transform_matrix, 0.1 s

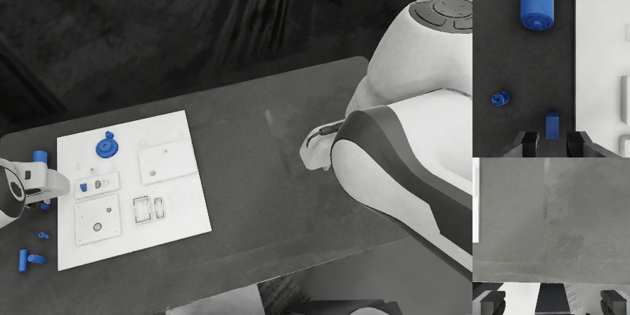R 325 -249 316, -4 -1 -100, -1 -100 1, 77. L 537 425 51, 0 2 -100, -4 -100 -2, 21. Camera 167 8 790, 41 -12 -90, -30 -95 -1
right matrix: 0.999 -0.006 -0.037 0.325 -0.006 -1.000 -0.010 -0.249 -0.037 0.010 -0.999 0.316; gripper: 0.077
left matrix: 0.999 -0.042 -0.005 0.537 -0.042 -0.999 0.015 0.425 -0.005 -0.015 -1.000 0.051; gripper: 0.021

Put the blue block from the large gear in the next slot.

right gripper: 0.078
left matrix: 0.999 -0.046 -0.001 0.541 -0.046 -0.999 0.001 0.426 -0.001 -0.001 -1.000 0.048; gripper: 0.022
